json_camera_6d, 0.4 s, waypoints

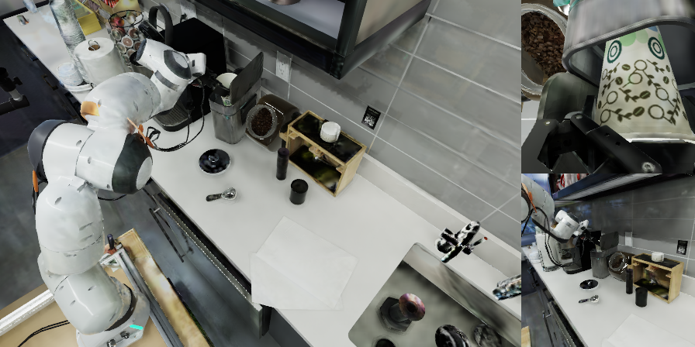R -124 -323 1110, 66 11 75, -49 -69 53, 82. Camera 956, 0 -58 -81
{"arm": {"position": [-0.124, -0.323, 1.110], "rotation": [-0.575, 0.713, 0.401, -0.490, -0.693, 0.530], "gripper": 0.082}}

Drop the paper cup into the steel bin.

{"arm": {"position": [-0.129, -0.326, 1.113], "rotation": [-0.577, 0.706, 0.410, -0.502, -0.703, 0.504], "gripper": 0.088}}
